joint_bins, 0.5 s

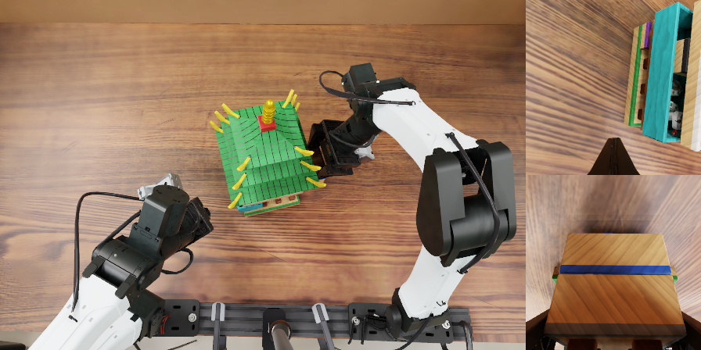R joints 14 111 78 -58 -30 88, 321 -87 75, -13 49 -86, -97 -25 0, 63. L joints -27 41 22 -32 2 -57, 197 141 95, 54 -32 -78, 32 -77 54, 0. Camera -7 14 837, 36 2 -93, 2 -100 -1

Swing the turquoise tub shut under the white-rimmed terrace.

131 125 128 128 134 134 229 168 111 131 103 152 160 0
